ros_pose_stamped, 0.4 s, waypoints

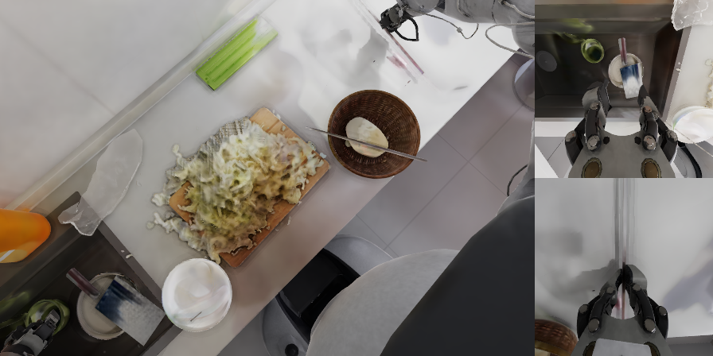R 455 -619 225, 31 -5 -95, -15 -99 1, 5. L 449 466 332, 37 0 -93, 0 -100 0, 48. Camera 247 28 1064, 14 -14 -98, -69 -72 0
right_pose: {position: {x: 0.4552, y: -0.6191, z: 0.2250}, orientation: {x: 0.985, y: -0.074, z: 0.157, w: 0.015}}
right_gripper: {position: 0.0055}
left_pose: {position: {x: 0.4486, y: 0.4661, z: 0.3316}, orientation: {x: -0.982, y: 0.000, z: -0.190, w: 0.001}}
left_gripper: {position: 0.0479}

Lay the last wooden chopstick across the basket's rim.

right_pose: {position: {x: 0.4159, y: -0.5600, z: 0.2992}, orientation: {x: 0.987, y: -0.001, z: 0.160, w: -0.001}}
right_gripper: {position: 0.0000}
left_pose: {position: {x: 0.4487, y: 0.4661, z: 0.3317}, orientation: {x: -0.982, y: 0.000, z: -0.190, w: 0.001}}
left_gripper: {position: 0.0485}
